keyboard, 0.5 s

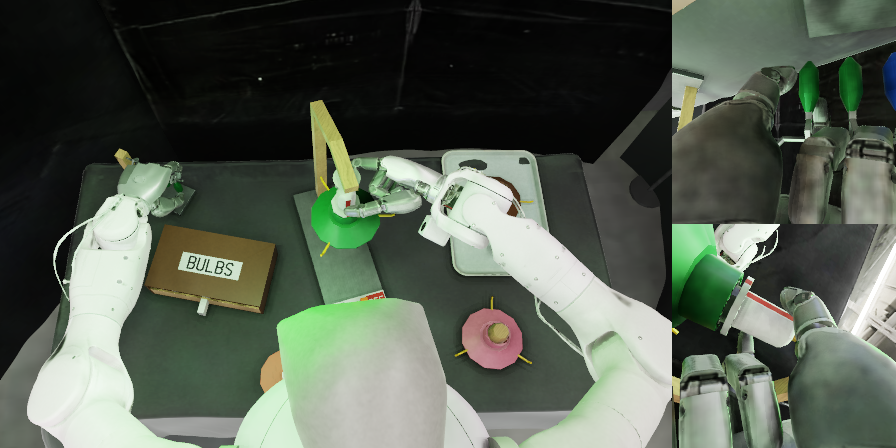R 22 843 412, -90 31 -31, 25 -20 -95, 45, tips -52 -67 200, -49 -122 200, -26 -78 97, -6 -80 91, 13 -86 81. L -340 1079 558, 17 91 38, -19 -35 92, 28, tips -45 78 195, -45 116 195, -25 79 97, -4 81 92, 15 86 82. Camera 1169, 0 92 40, 100 0 0

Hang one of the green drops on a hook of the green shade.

R> z2 L> x24 thumb 4 7 -3 index 2 -7 -2
